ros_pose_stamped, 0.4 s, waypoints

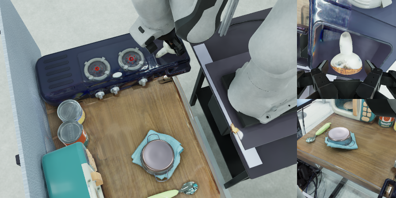R 174 -236 46, -30 -9 -95, 31 -95 -1, 73. Camera 411 267 847, -12 -39 -91, -95 30 0
pose: {position: {x: 0.1740, y: -0.2364, z: 0.0456}, orientation: {x: 0.976, y: 0.154, z: -0.156, w: 0.022}}
gripper: {position: 0.0729}

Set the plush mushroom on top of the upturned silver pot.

pose: {position: {x: 0.1762, y: -0.2358, z: 0.0450}, orientation: {x: 0.976, y: 0.155, z: -0.152, w: 0.023}}
gripper: {position: 0.0731}
